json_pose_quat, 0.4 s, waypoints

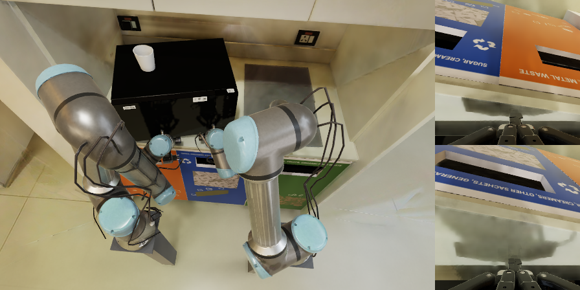R 472 52 22, 59 14 -80, -23 97 0, 1. L 422 253 22, 58 14 -80, -23 97 0, 0. Camera -187 -8 991, 53 2 -85, 8 -100 3
{"right": {"position": [0.472, 0.052, 0.022], "rotation": [0.316, -0.109, 0.942, 0.036], "gripper": 0.001}, "left": {"position": [0.422, 0.253, 0.022], "rotation": [0.313, -0.111, 0.942, 0.035], "gripper": 0.000}}

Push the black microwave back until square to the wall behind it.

{"right": {"position": [0.477, 0.054, 0.023], "gripper": 0.000}, "left": {"position": [0.428, 0.254, 0.023], "rotation": [0.313, -0.111, 0.943, 0.035]}}
